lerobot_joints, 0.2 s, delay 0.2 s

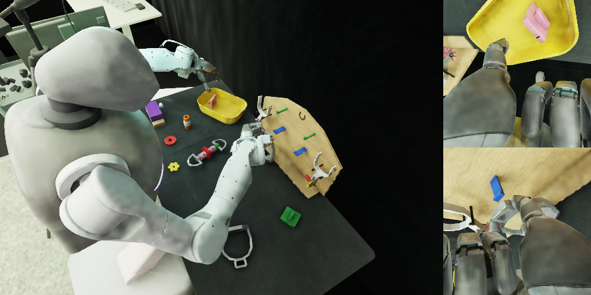R joints 44 -22 50 82 118 -27 24, 602 -52 154, 97 0 -24, -1 -100 -1, 40, tips -52 -72 200, -50 -123 201, -27 -79 96, -7 -82 91, 12 -87 82. L joints 67 -59 23 76 -87 17 -27, 574 371 134, 10 -17 -98, 82 57 -1, 72, tips -60 54 197, -60 140 198, -26 79 97, -7 82 92, 11 86 82. Camera 86 -554 926, 32 54 -78, 86 -51 0
{"right_j1.pos": 43.8, "right_j2.pos": -21.9, "right_j3.pos": 50.2, "right_j4.pos": 81.8, "right_j5.pos": 118.4, "right_j6.pos": -27.1, "right_j7.pos": 24.2, "right_grip.pos": 42, "right_thumb_x.pos": -51.7, "right_thumb_y.pos": -72.2, "right_thumb_z.pos": 200.1, "right_index_x.pos": -49.8, "right_index_y.pos": -122.8, "right_index_z.pos": 200.5, "right_middle_x.pos": -27.1, "right_middle_y.pos": -78.7, "right_middle_z.pos": 95.9, "right_ring_x.pos": -6.7, "right_ring_y.pos": -81.8, "right_ring_z.pos": 91.4, "right_little_x.pos": 12.4, "right_little_y.pos": -87.0, "right_little_z.pos": 82.2, "left_j1.pos": 66.5, "left_j2.pos": -58.6, "left_j3.pos": 23.4, "left_j4.pos": 75.7, "left_j5.pos": -86.8, "left_j6.pos": 17.1, "left_j7.pos": -27.1, "left_grip.pos": 75, "left_thumb_x.pos": -59.6, "left_thumb_y.pos": 54.4, "left_thumb_z.pos": 197.0, "left_index_x.pos": -59.9, "left_index_y.pos": 139.7, "left_index_z.pos": 197.5, "left_middle_x.pos": -26.4, "left_middle_y.pos": 78.6, "left_middle_z.pos": 96.7, "left_ring_x.pos": -7.0, "left_ring_y.pos": 81.6, "left_ring_z.pos": 91.8, "left_little_x.pos": 11.3, "left_little_y.pos": 86.1, "left_little_z.pos": 82.1}

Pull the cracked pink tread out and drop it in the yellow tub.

{"right_j1.pos": 46.3, "right_j2.pos": -22.9, "right_j3.pos": 47.0, "right_j4.pos": 80.3, "right_j5.pos": 120.3, "right_j6.pos": -25.9, "right_j7.pos": 22.7, "right_grip.pos": 0, "right_thumb_x.pos": -51.7, "right_thumb_y.pos": -72.2, "right_thumb_z.pos": 200.2, "right_index_x.pos": -49.8, "right_index_y.pos": -122.7, "right_index_z.pos": 200.5, "right_middle_x.pos": -27.1, "right_middle_y.pos": -78.7, "right_middle_z.pos": 95.9, "right_ring_x.pos": -6.7, "right_ring_y.pos": -81.8, "right_ring_z.pos": 91.4, "right_little_x.pos": 12.4, "right_little_y.pos": -87.0, "right_little_z.pos": 82.2, "left_j1.pos": 66.5, "left_j2.pos": -58.6, "left_j3.pos": 23.4, "left_j4.pos": 75.7, "left_j5.pos": -86.8, "left_j6.pos": 17.1, "left_j7.pos": -27.1, "left_grip.pos": 78, "left_thumb_x.pos": -59.6, "left_thumb_y.pos": 54.5, "left_thumb_z.pos": 197.0, "left_index_x.pos": -59.6, "left_index_y.pos": 138.8, "left_index_z.pos": 197.6, "left_middle_x.pos": -26.4, "left_middle_y.pos": 78.6, "left_middle_z.pos": 96.7, "left_ring_x.pos": -7.0, "left_ring_y.pos": 81.6, "left_ring_z.pos": 91.8, "left_little_x.pos": 11.3, "left_little_y.pos": 86.1, "left_little_z.pos": 82.1}
